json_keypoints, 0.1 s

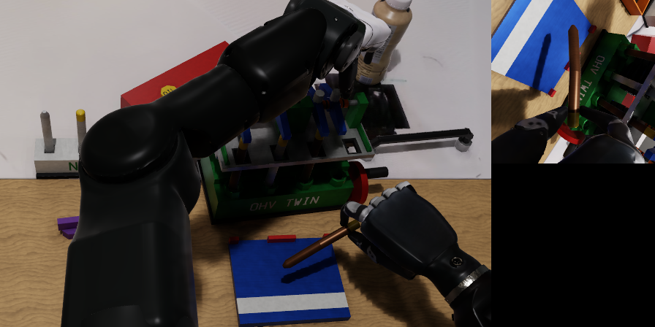R 398 -48 116, 52 31 -80, 57 57 59, 11, tips 0 98 169, -1 133 177, -14 100 120, -32 100 119, -50 103 119. L 580 -67 207, 5 -25 -97, 84 -52 18, 57, tips -2 87 168, -6 156 175, 7 102 116, 26 106 115, 44 111 111. Camera 6 217 759, 60 -17 -78, -7 -98 16
{"right": {"points": [335.6, -85.5, 211.2, 389.1, -57.1, 106.5, 406.6, -39.5, 124.8], "thumb": [-0.5, 98.2, 168.9], "index": [-1.1, 133.2, 176.9], "middle": [-14.3, 100.0, 119.8], "ring": [-32.0, 99.9, 119.4], "little": [-50.4, 102.8, 118.7]}, "left": {"points": [573.8, -36.9, 323.0, 612.6, -86.6, 213.9, 548.2, -46.7, 200.0], "thumb": [-1.6, 87.4, 167.9], "index": [-6.4, 155.6, 174.9], "middle": [7.3, 102.2, 116.1], "ring": [26.3, 106.3, 114.7], "little": [44.2, 110.6, 111.2]}}

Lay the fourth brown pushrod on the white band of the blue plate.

{"right": {"points": [329.5, -82.5, 195.6, 374.7, -45.8, 90.1, 388.7, -36.8, 101.2], "index": [-1.0, 133.2, 176.9]}, "left": {"points": [574.8, -35.6, 322.1, 615.1, -85.0, 212.9, 547.5, -44.8, 198.9], "thumb": [-1.5, 87.6, 167.8], "index": [-6.4, 155.5, 174.9]}}
